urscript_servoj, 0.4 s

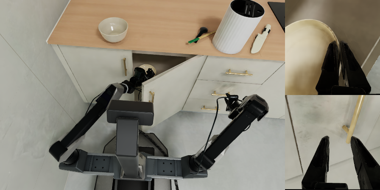R joints -44 133 -39 -59 38 60, 396 -556 -85, 89 3 -45, -44 -9 -89, 32. L joints -35 173 -131 -15 -9 24, 552 -91 -123, 63 -63 -45, -78 -55 -31, 7. Camera -172 -39 797, 53 1 -85, 5 -100 2
servoj([-0.7596, 2.3257, -0.6802, -1.0265, 0.6614, 1.0504]) # right
rq_move(177) # right
servoj([-0.6044, 3.0247, -2.2887, -0.2548, -0.1498, 0.4270]) # left
rq_move(239) # left

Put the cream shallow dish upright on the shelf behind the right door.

servoj([-0.7661, 2.4353, -0.7264, -1.1023, 0.6320, 1.1261]) # right
rq_move(178) # right
servoj([-0.5980, 3.0553, -2.3050, -0.2712, -0.1399, 0.4216]) # left
rq_move(255) # left
